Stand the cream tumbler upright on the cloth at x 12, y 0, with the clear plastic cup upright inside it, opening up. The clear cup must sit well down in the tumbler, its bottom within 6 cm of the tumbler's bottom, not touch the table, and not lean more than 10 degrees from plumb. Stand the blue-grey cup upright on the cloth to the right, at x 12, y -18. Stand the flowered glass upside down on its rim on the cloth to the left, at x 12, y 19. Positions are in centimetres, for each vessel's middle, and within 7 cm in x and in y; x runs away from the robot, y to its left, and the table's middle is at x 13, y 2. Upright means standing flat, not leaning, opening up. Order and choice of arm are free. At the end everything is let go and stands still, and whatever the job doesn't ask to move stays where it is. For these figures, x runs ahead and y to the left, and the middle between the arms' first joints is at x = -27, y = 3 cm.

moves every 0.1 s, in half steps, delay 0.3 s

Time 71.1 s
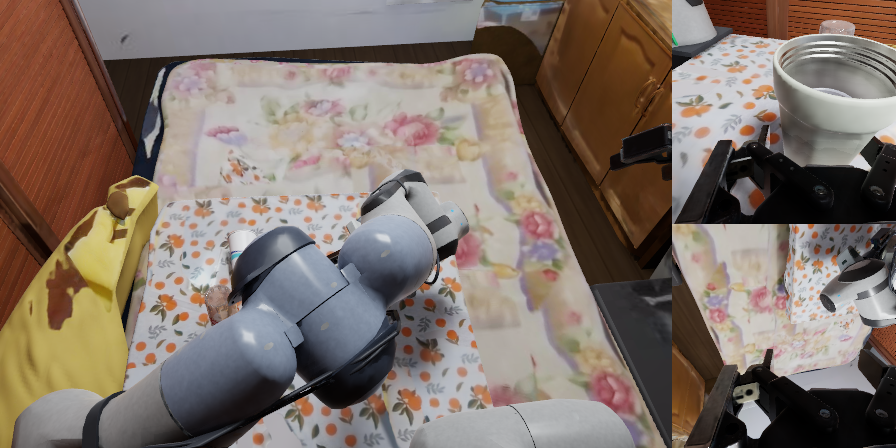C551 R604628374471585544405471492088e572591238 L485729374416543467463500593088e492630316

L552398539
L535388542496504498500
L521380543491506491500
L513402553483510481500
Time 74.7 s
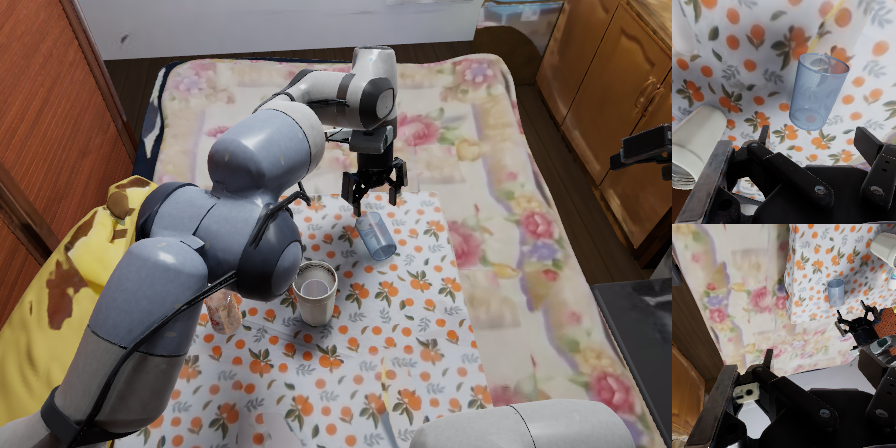C551 R604628374471585544405471492088e572591238 L520713423506594466588511545088e461627341

L497512510505514492500
L495510512505512492500
L495508512505512492500
L495504512505512492500
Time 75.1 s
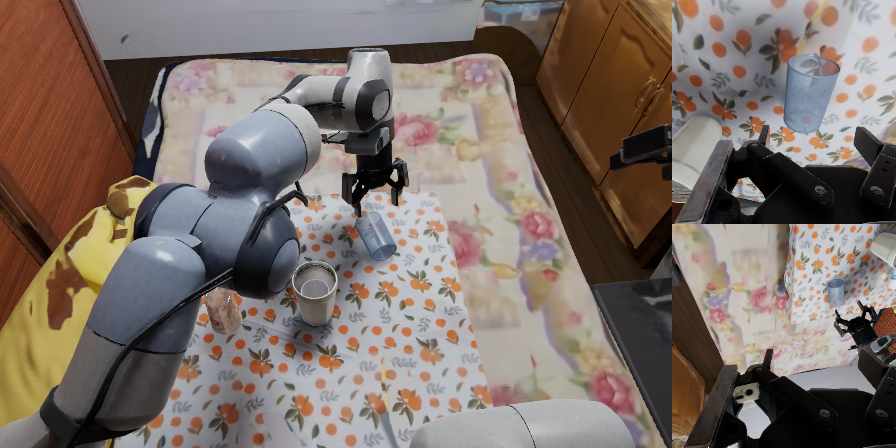C551 R604628374471585544405471492088e572591238 L521715424509594466591506542088e461628342

L494498508504510496500
L494494506504508498500
L494492506504506500500
L494490506504506500500
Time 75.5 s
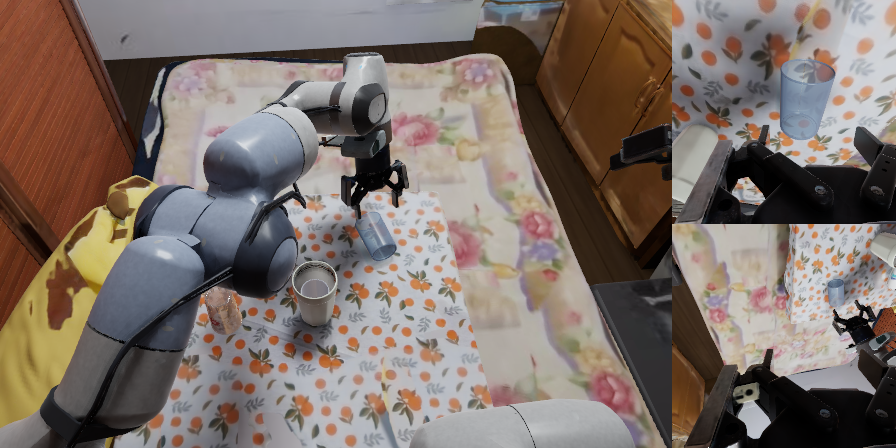C551 R604628374471585544405471492088e572591238 L522717425512593466592502539088e460630343

L494490506504506500500
L494492504504506500500
L492492503
L492492501
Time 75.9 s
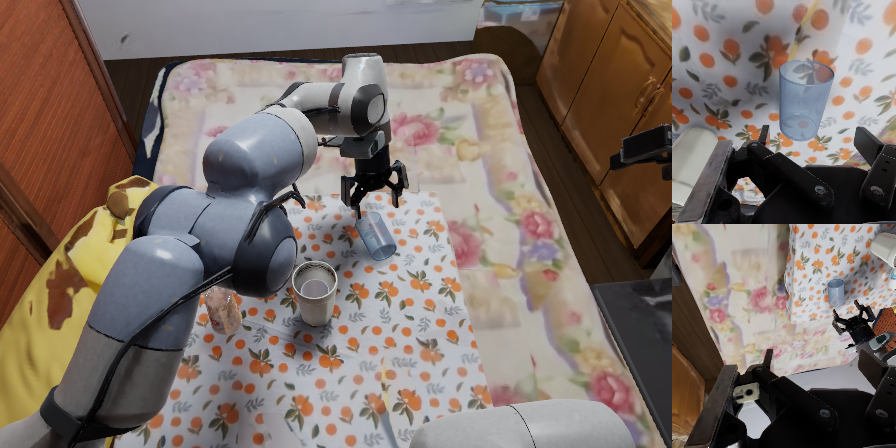C551 R604628374471585544405471492088e572591238 L522718425513593466593501538088e460630343

L492492499
L492494497
L492496497
L492500495
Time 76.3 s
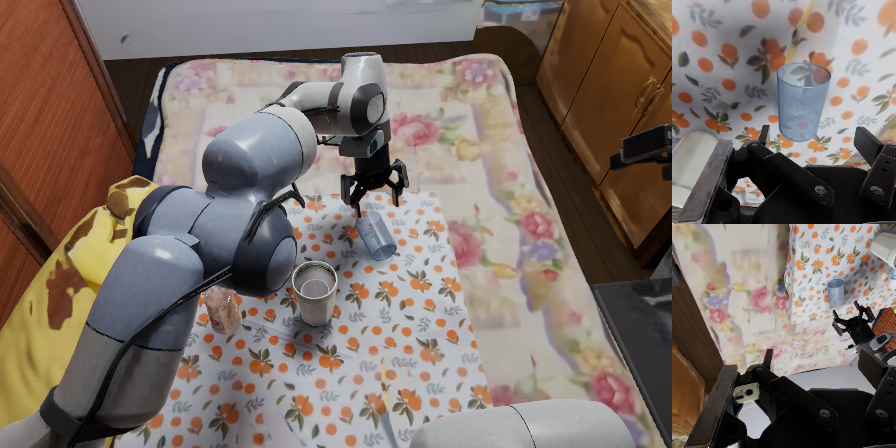C551 R604628374471585544405471492088e572591238 L522717426513594467593499536088e460630343

L492502494
L495504492
L496502494
L498500496
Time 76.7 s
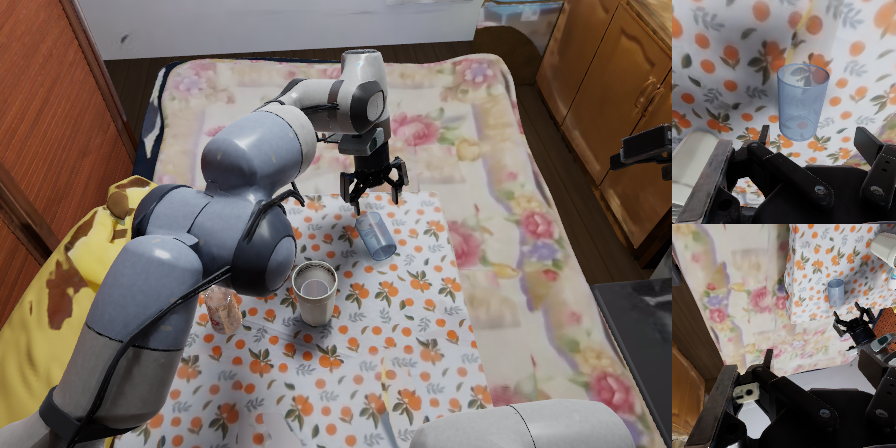C551 R604628374471585544405471492088e572591238 L521716426513594468593500536088e459629343

hold
hold
hold
hold
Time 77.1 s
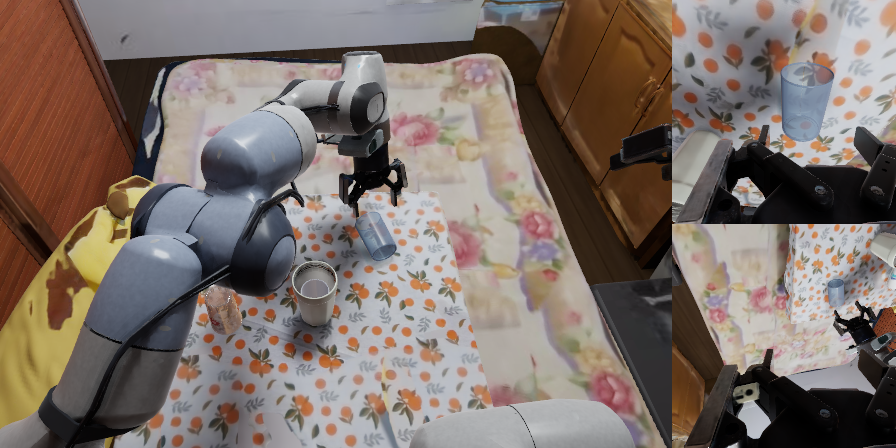C551 R604628374471585544405471492088e572591238 L521717425512594468593501535088e459628343

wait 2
L502530496
L505560490
L507576488
L507588486
L507590490
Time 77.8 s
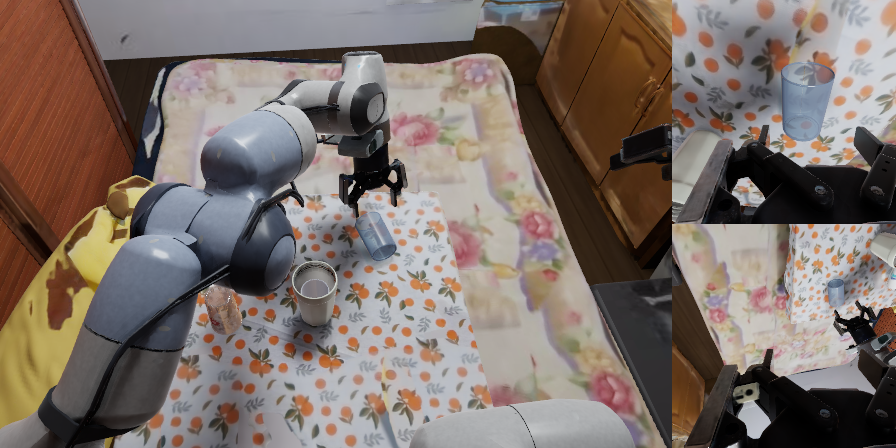C551 R604628374471585544405471492088e572591238 L521718425512594468593501536088e459628343

L506580496
L508570501
L508554505
L508540506
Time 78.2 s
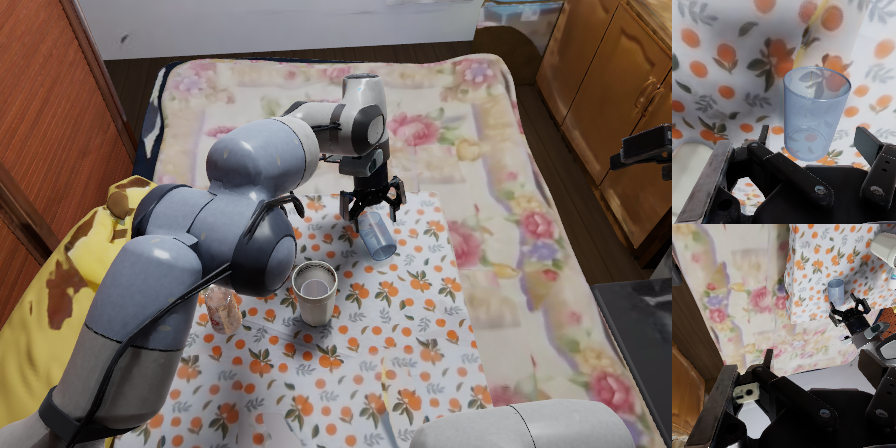C551 R604628374471585544405471492088e572591238 L521729422511594467593501536088e460629343

L507528508
L505518510
L505514510502502500460
L505512510502502500460
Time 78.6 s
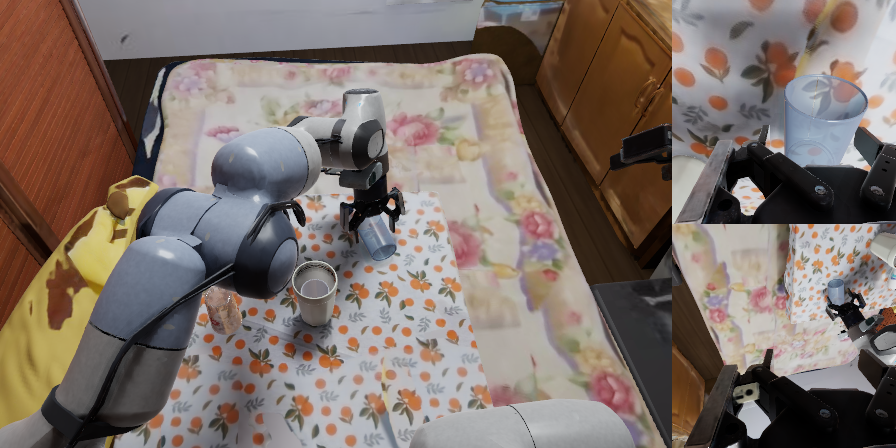C551 R604628374471585544405471492088e572591238 L521735421511594467593501536088e460631344

L505512510502502500460
L507512508502500500460
L507510510500500498460
L507510510500500498460
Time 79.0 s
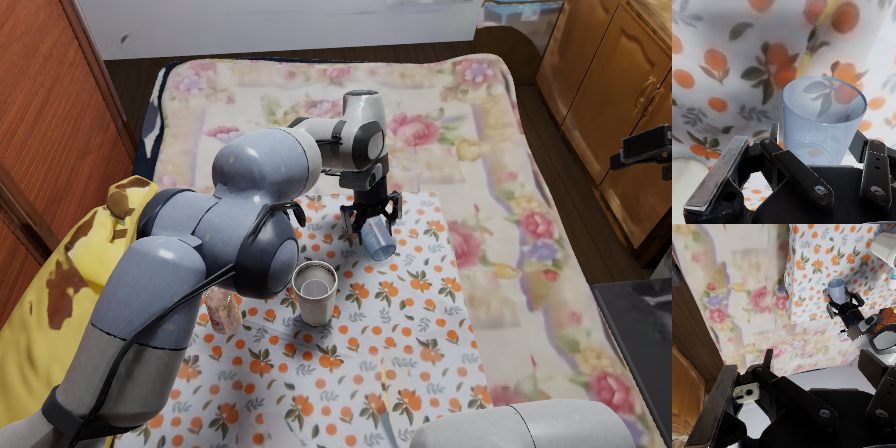C551 R604628374471585544405471492088e572591238 L521736421511594467593502536068e460632344

L507490508500500500460
L506468506
L504430502
L500392498
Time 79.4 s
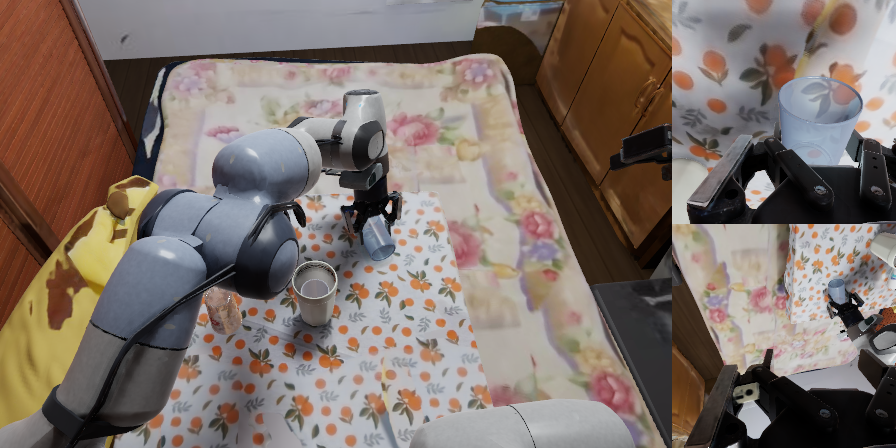C551 R604628374471585544405471492088e572591238 L521736422511594467593501536065e460632344

L496402496
L493422492
L491452487
L491474483
